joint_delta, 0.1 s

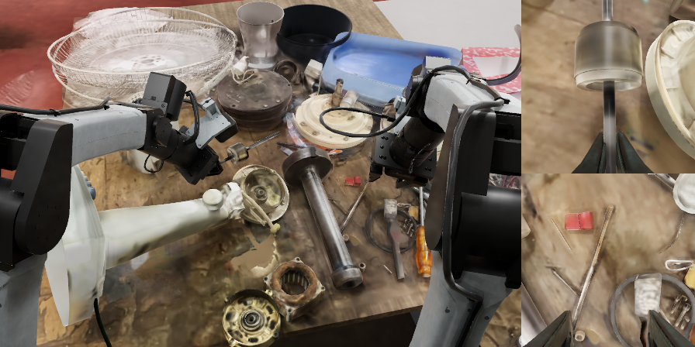R joints -14 111 86 -53 -10 1, 410 -299 94, 25 12 -96, -22 -96 -18, 47. L joints -18 126 91 -25 23 32, 482 9 59, 33 -52 -79, -83 -56 2, 8. Camera -99 -53 681, 67 -3 -74, -4 -100 0

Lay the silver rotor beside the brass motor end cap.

R507523491483559482499 L504492478514489493492
